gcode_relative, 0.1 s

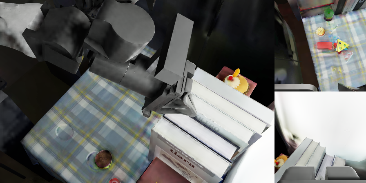R 576 -40 269, 85 34 -40, 37 -93 0, 0. L 278 221 146, 53 -15 -83, -26 -97 0, 73. Camera 616 -253 678, -30 41 -86, 81 59 0

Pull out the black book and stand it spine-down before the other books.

T1 G91 G1 X3.2 Y-0.1 Z-0.7
T2 G91 G1 X0.0 Y0.0 Z0.0 A0.0 B0.0 C0.0 S74.0
